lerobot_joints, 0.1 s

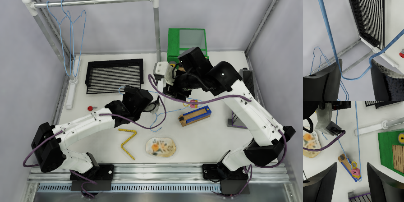R joints 44 84 106 -71 -9 -34, 245 -70 337, 35 58 -74, 94 -24 25, 51. L joints -54 79 60 -31 -46 66, 311 128 227, 84 4 -54, -53 23 -82, 51. Camera -174 -13 980, 50 4 -87, 0 -100 -4
{"right_j1.pos": 43.8, "right_j2.pos": 83.5, "right_j3.pos": 105.8, "right_j4.pos": -71.2, "right_j5.pos": -9.1, "right_j6.pos": -34.4, "right_grip.pos": 58, "left_j1.pos": -53.7, "left_j2.pos": 79.4, "left_j3.pos": 60.3, "left_j4.pos": -30.7, "left_j5.pos": -45.7, "left_j6.pos": 65.7, "left_grip.pos": 58}

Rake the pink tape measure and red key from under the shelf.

{"right_j1.pos": 43.8, "right_j2.pos": 83.5, "right_j3.pos": 105.8, "right_j4.pos": -71.2, "right_j5.pos": -9.1, "right_j6.pos": -34.4, "right_grip.pos": 57, "left_j1.pos": -51.3, "left_j2.pos": 84.9, "left_j3.pos": 68.2, "left_j4.pos": -47.4, "left_j5.pos": -41.9, "left_j6.pos": 58.0, "left_grip.pos": 12}
